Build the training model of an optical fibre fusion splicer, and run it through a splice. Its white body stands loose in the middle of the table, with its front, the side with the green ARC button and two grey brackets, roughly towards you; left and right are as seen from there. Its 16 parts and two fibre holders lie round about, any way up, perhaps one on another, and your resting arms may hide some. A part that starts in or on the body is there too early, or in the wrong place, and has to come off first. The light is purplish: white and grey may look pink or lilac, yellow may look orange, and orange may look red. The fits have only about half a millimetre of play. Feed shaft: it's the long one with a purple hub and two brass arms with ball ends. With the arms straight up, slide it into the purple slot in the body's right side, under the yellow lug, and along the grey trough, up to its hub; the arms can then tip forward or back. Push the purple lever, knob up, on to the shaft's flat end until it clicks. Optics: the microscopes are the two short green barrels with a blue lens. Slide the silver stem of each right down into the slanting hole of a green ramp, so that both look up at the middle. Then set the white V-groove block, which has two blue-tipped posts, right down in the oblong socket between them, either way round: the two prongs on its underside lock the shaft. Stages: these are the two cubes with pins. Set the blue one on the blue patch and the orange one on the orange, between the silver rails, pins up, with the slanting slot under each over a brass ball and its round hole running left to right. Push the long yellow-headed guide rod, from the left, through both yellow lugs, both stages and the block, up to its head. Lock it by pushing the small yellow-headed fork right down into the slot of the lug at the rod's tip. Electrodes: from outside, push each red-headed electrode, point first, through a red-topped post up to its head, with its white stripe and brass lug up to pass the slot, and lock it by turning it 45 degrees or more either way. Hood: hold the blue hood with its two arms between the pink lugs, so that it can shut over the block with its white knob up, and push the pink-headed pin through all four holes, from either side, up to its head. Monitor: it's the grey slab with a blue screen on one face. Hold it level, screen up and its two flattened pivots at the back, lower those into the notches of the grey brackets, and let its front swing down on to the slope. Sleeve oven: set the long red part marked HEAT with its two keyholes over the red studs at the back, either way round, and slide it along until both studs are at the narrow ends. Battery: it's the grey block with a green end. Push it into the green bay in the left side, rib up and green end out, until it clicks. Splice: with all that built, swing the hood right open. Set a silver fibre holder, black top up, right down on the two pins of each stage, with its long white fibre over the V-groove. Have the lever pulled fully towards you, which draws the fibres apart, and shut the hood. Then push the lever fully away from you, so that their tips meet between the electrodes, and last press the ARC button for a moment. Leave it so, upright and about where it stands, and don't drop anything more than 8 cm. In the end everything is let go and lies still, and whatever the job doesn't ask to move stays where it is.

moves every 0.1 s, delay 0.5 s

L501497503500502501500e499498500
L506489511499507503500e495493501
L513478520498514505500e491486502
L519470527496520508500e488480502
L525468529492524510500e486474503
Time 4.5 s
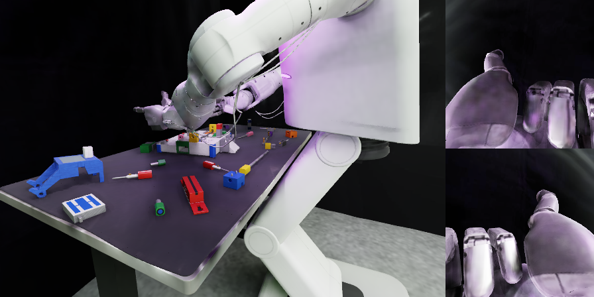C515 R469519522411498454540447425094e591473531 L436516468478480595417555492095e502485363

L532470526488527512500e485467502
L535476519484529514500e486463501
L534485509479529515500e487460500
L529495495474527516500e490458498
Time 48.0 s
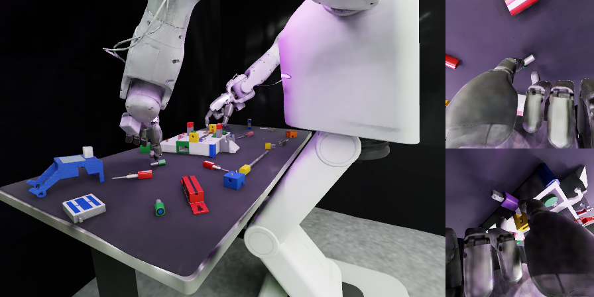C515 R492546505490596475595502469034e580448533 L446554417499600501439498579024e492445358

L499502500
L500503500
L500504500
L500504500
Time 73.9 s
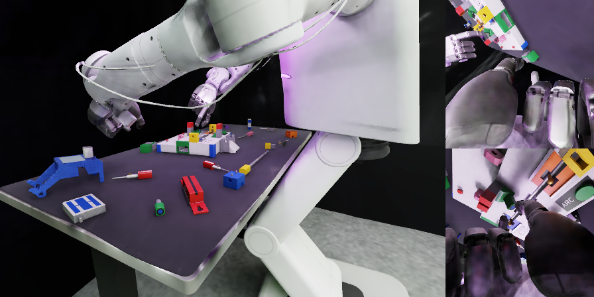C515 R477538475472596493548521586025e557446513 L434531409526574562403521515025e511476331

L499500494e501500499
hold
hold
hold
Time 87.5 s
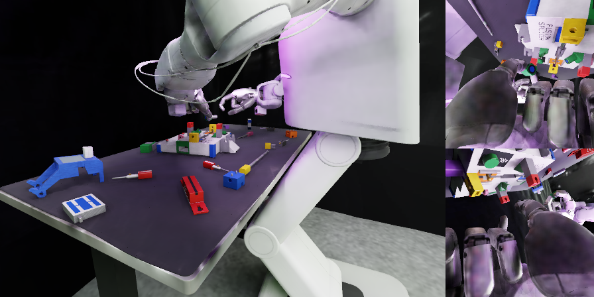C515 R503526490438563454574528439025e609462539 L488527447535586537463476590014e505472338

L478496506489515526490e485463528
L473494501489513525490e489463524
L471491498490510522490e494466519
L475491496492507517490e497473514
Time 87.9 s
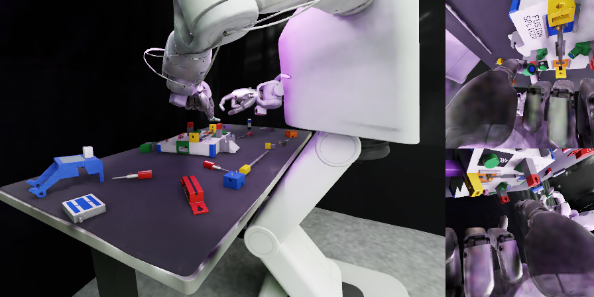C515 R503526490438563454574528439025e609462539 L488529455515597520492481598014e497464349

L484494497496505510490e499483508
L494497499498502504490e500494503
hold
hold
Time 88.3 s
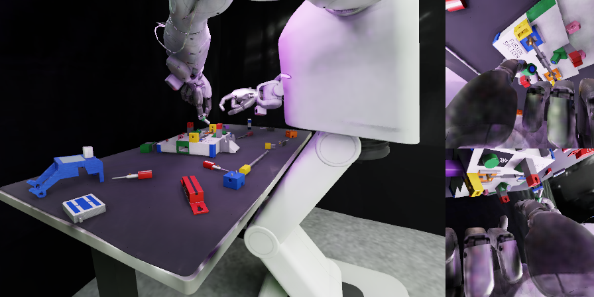C515 R503526490438563454574528439025e609462539 L477527455481598503515500599014e492451359

hold
hold
L504505505500502499490e499499507
L512516516498506497490e497496527
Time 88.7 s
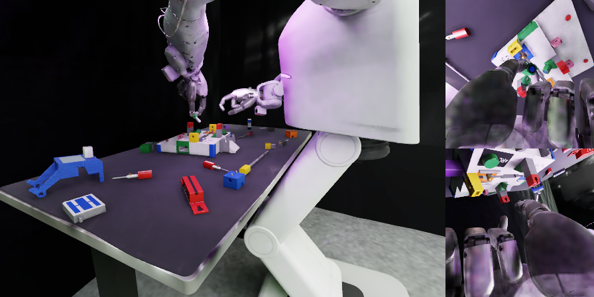C515 R503526490438563454574528439025e609462539 L473525455473596500518506598014e491445362

L519525527496510497490e498491549
L520527532495513498490e502488562
L515523532495513501490e508487564
L510515528497510503490e512489554
L505508520498506503490e510493535
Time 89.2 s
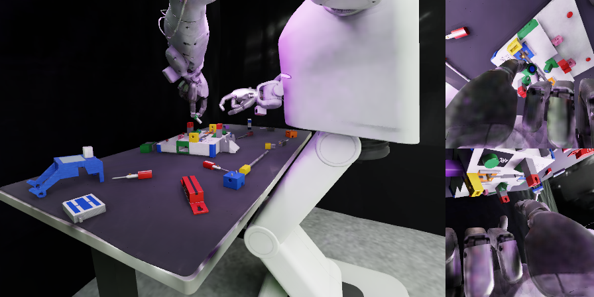C515 R503526490438563454574528439025e609462539 L475528457475597499523507597014e491444369

L501502509499503501490e505498514
L500500502
hold
hold
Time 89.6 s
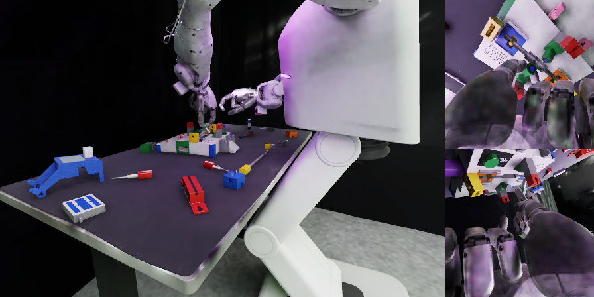C515 R503526490438563454574528439025e609462539 L481538470474597497539513591014e492440389

hold
L502501500501499500490
L503502499
L502502499501499500490
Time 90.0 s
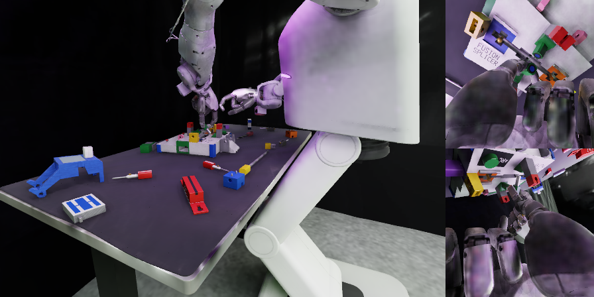C515 R503526490438563454574528439025e609462539 L481539472473596497541514590014e494439396

L502501499
L502502499501499500490e501495502
L501502499e502494503
hold
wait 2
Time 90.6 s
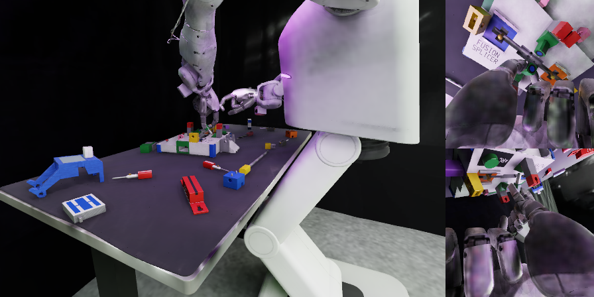C515 R503526490438563454574528439025e609462539 L483540472474597498540513591014e494438395

hold
L500500501501499500490
hold
L501501499
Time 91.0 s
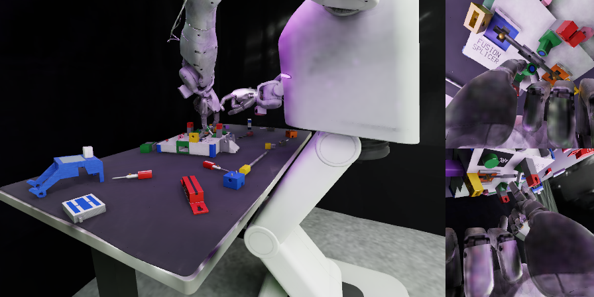C515 R503526490438563454574528439025e609462539 L483540472474596498539512591014e494437396

L502503499
L502503499
L501502499
Le502496503
Le502496503
hold
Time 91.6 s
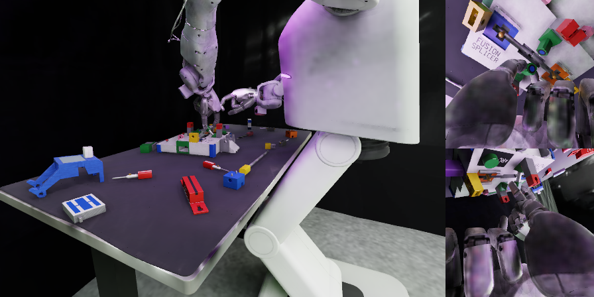C515 R503526490438563454574528439025e609462539 L484540472474597499539511591014e494437396

hold
hold
hold
L501501499
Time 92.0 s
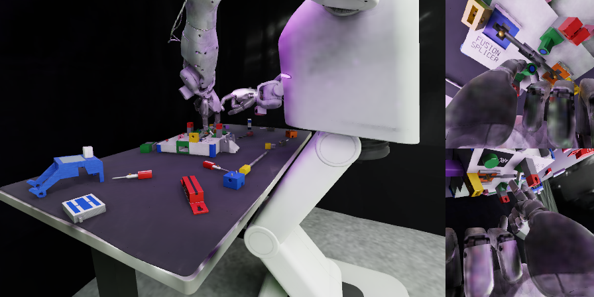C515 R503526490438563454574528439025e609462539 L484541472474597499539511592014e494437396

L503503499
L502502499
L502502499
L503503499
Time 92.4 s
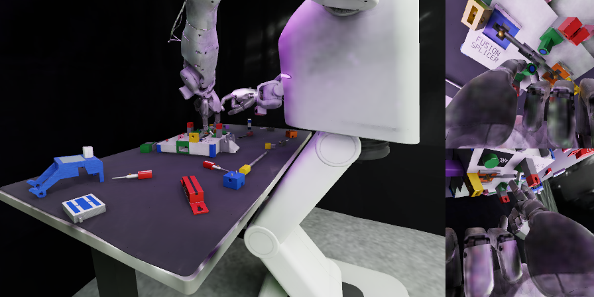C515 R503526490438563454574528439025e609462539 L484541472474597499539511592014e494437396

L503503499
L502503499
L502503499
L503503499
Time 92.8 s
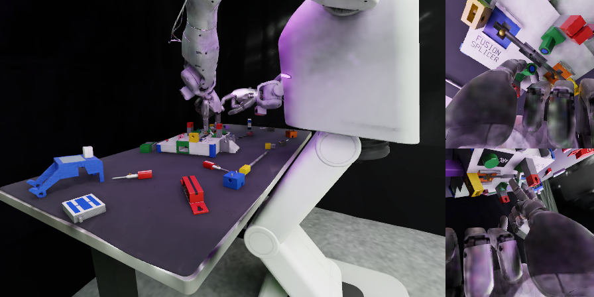C515 R503526490438563454574528439025e609462539 L485542471474597499539511592014e494437397

L503503499
L502503499501500499490e502497504
L502502499e502497504
L502502499
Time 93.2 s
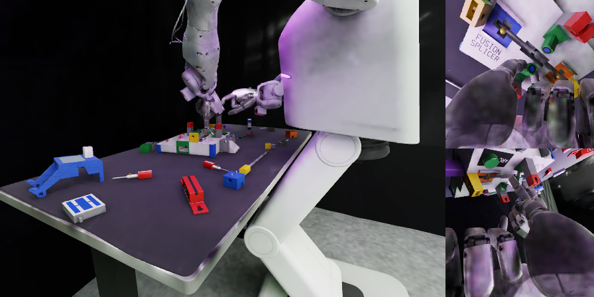C515 R503526490438563454574528439025e609462539 L486543471474597499539511592014e495437397

L503503499
L503503499
L502501499
hold
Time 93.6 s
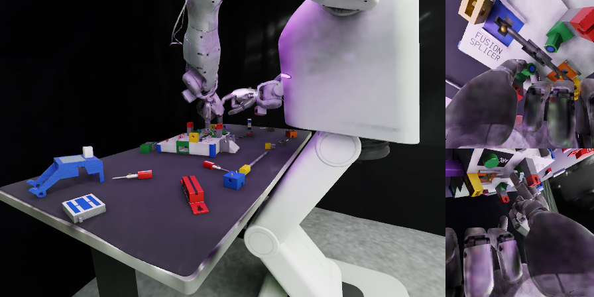C515 R503526490438563454574528439025e609462539 L487544471475597500539510592014e495437397

hold
hold
L500501500500500500521
L500501500500500500521
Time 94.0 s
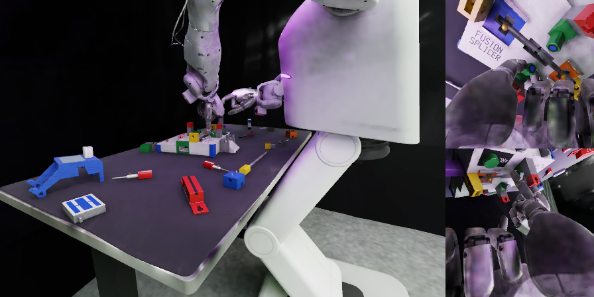C515 R503526490438563454574528439025e609462539 L488545470475597500539510592014e495437398

L500500500500500500515
hold
hold
hold
hold
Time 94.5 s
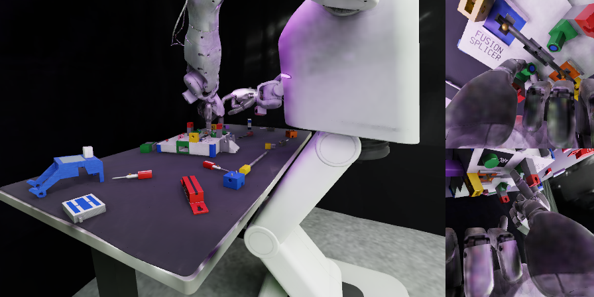C515 R503526490438563454574528439025e609462539 L487545470475597500538510592029e495437398

L501494501
L502489501
L502487501
L502486500
L502486500
L501489501
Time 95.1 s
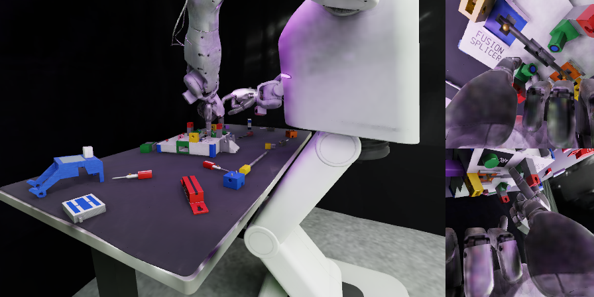C515 R503526490438563454574528439025e609462539 L488544470475597500539510592031e495436397

L500495501
hold
hold
hold
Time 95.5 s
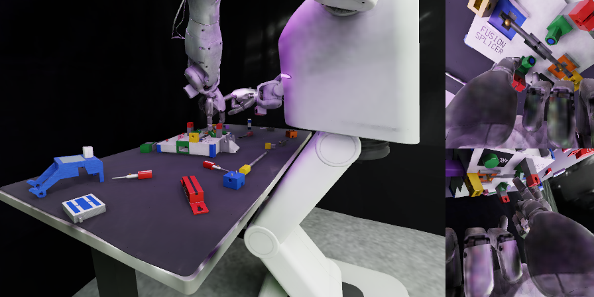C515 R503526490438563454574528439025e609462539 L489538471474597500539510592031e495433396

L494490500501494499500e498496492
L482471499504483497500e496491476
L480467499505482497500e496490473
L489483499503492499500e498495486
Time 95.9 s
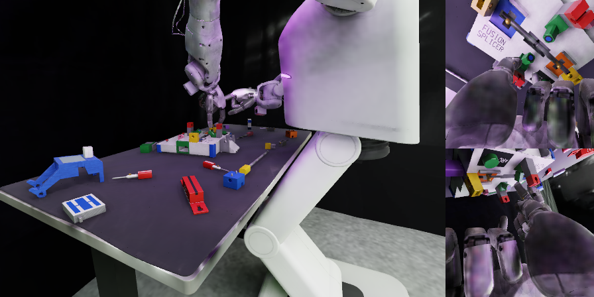C515 R503526490438563454574528439025e609462539 L489537471474597500539510592031e495431394

L497497500
hold
hold
hold
L498500504501498500500e500502501
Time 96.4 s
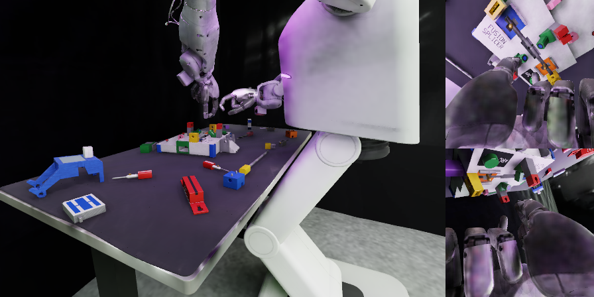C515 R503526490438563454574528439025e609462539 L483527470478598500521505598031e494429388

L492499515505492498500e498508503
L482498528509484496500e497515505
L472497536512476494500e497523507
L462498539515470492500e497529508
L452501535515465491500e498534509
L445507525514460489500e500537509
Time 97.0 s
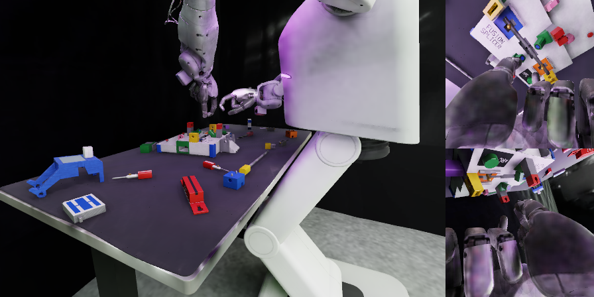C515 R503526490438563454574528439025e609462539 L481527473479598502515501599031e494431388

L440514511513457487500e502539508
L440523495511456485500e504539507
L444531481508457485500e506539506
L453538469505460485500e507536504
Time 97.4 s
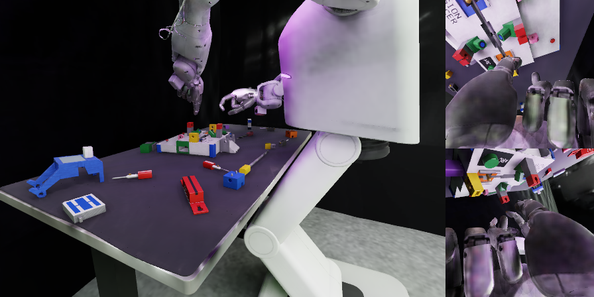C515 R503526490438563454574528439025e609462539 L464526489485598516471481594031e493442391

L464541462503464485500e508531503
L475539462501470487500e508526502
L485531468500477490500e506520501
L493519481500487494500e504512500
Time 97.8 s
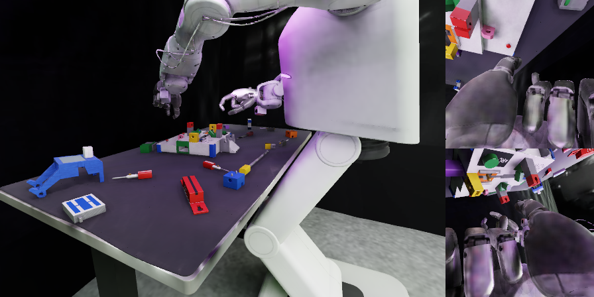C515 R503526490438563454574528439025e609462539 L439534488492596525416480551031e494458394

L498507493500496497500e502504501
L500502499
hold
hold
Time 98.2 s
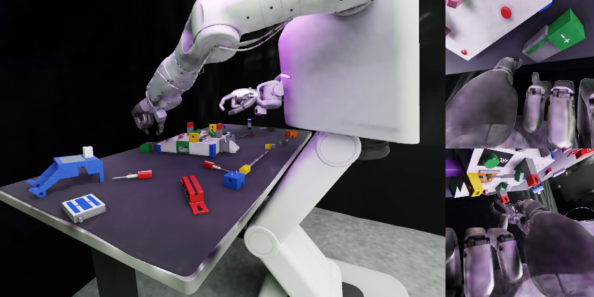C515 R503526490438563454574528439025e609462539 L427550473498597526400496507031e497468395

hold
hold
L501503500500499500523
L500506500500499500523
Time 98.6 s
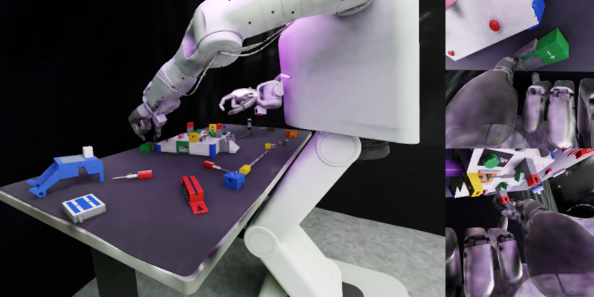C515 R503526490438563454574528439025e609462539 L426551471500597526400499503031e497471396

L499506500500499500512
L500506501
L500505501
L501505501
L500503501
